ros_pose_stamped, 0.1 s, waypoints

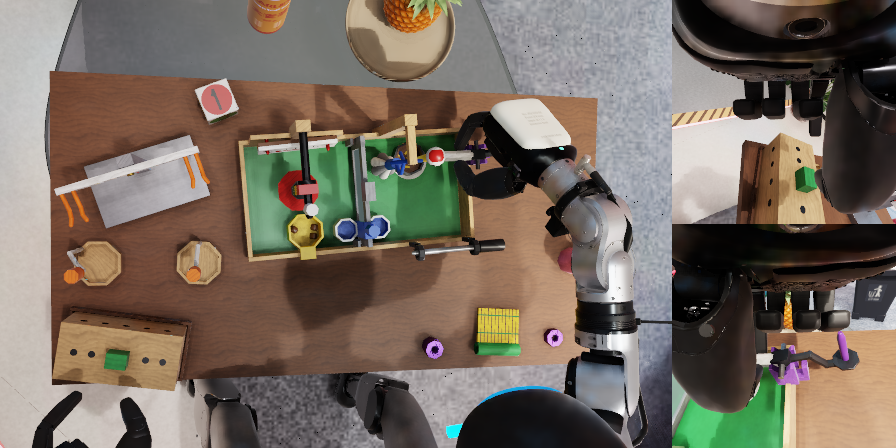R 382 -131 229, -5 27 -96, -100 -7 3, 13, tips -30 -81 202, -27 -111 211, -11 -72 124, 12 -75 124, 33 -86 130. L 68 334 306, 70 -11 -71, 15 99 0, 45, tips 3 72 201, 4 135 209, 10 76 122, 32 81 120, 54 87 122. Camera 314 189 1016, -4 -18 -98, 3 -98 18
right_pose: {position: {x: 0.3824, y: -0.1314, z: 0.2289}, orientation: {x: -0.724, y: 0.676, z: 0.111, w: 0.082}}
right_gripper: {position: 0.0130}
right_thumb: {thumb_x: -0.0296, thumb_y: -0.0811, thumb_z: 0.2019}
right_index: {index_x: -0.0272, index_y: -0.1105, index_z: 0.2112}
right_middle: {middle_x: -0.0110, middle_y: -0.0715, middle_z: 0.1242}
right_ring: {ring_x: 0.0121, ring_y: -0.0754, ring_z: 0.1239}
right_little: {little_x: 0.0325, little_y: -0.0856, little_z: 0.1303}
left_pose: {position: {x: 0.0682, y: 0.3342, z: 0.3063}, orientation: {x: 0.068, y: 0.921, z: -0.029, w: 0.382}}
left_gripper: {position: 0.0449}
left_thumb: {thumb_x: 0.0033, thumb_y: 0.0725, thumb_z: 0.2013}
left_index: {index_x: 0.0044, index_y: 0.1346, index_z: 0.2091}
left_middle: {middle_x: 0.0099, middle_y: 0.0761, middle_z: 0.1218}
left_ring: {ring_x: 0.0322, ring_y: 0.0805, ring_z: 0.1201}
left_little: {little_x: 0.0536, little_y: 0.0866, little_z: 0.1216}

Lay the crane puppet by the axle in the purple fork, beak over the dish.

right_pose: {position: {x: 0.3824, y: -0.1322, z: 0.2238}, orientation: {x: -0.724, y: 0.676, z: 0.110, w: 0.083}}
right_gripper: {position: 0.0000}
right_thumb: {thumb_x: -0.0296, thumb_y: -0.0809, thumb_z: 0.2019}
right_index: {index_x: -0.0271, index_y: -0.1103, index_z: 0.2111}
right_ring: {ring_x: 0.0121, ring_y: -0.0755, ring_z: 0.1238}
left_pose: {position: {x: 0.0680, y: 0.3344, z: 0.3061}, orientation: {x: 0.065, y: 0.921, z: -0.030, w: 0.382}}
left_gripper: {position: 0.0525}
left_thumb: {thumb_x: 0.0033, thumb_y: 0.0729, thumb_z: 0.2012}
left_index: {index_x: 0.0044, index_y: 0.1343, index_z: 0.2090}
